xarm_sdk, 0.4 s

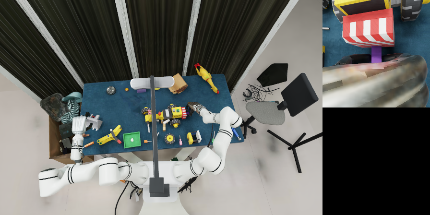R 451 -231 34, -26 51 -82, 96 9 -25, 17, tips -5 93 118, -20 110 146, -18 82 83, -33 77 73, -53 77 67. L 355 431 241, 58 -34 -74, 81 12 58, 42, tips -4 87 142, 13 125 161, 19 77 104, 39 77 99, 54 76 80. Camera -154 7 1356, 45 -3 -89, -6 -100 0
right.set_servo_cartesian([451.3, -230.8, 34.4, -163.0, -31.1, 86.5])
right.set_gripper_position(147)
right.move_thumb(-5.1, 92.9, 117.5)
right.move_index(-19.6, 110.0, 146.2)
right.move_middle(-18.0, 82.2, 82.6)
right.move_ring(-32.6, 77.3, 73.1)
right.move_little(-52.5, 77.2, 67.4)
left.set_servo_cartesian([354.5, 431.2, 240.6, 142.2, 20.3, 83.2])
left.set_gripper_position(356)
left.move_thumb(-3.6, 87.1, 142.4)
left.move_index(13.3, 124.8, 161.1)
left.move_middle(19.5, 76.8, 104.5)
left.move_ring(39.0, 77.0, 98.7)
left.move_little(54.2, 75.6, 80.5)

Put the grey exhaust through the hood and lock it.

right.set_servo_cartesian([451.1, -230.8, 34.3, -163.0, -31.1, 86.6])
right.set_gripper_position(214)
right.move_thumb(-5.2, 92.7, 117.9)
right.move_index(-19.6, 109.9, 146.2)
left.set_servo_cartesian([354.5, 431.1, 240.7, 142.2, 20.3, 83.2])
left.set_gripper_position(417)
left.move_thumb(-3.7, 87.7, 141.8)
left.move_index(13.3, 124.7, 161.1)
left.move_ring(39.0, 76.9, 98.6)
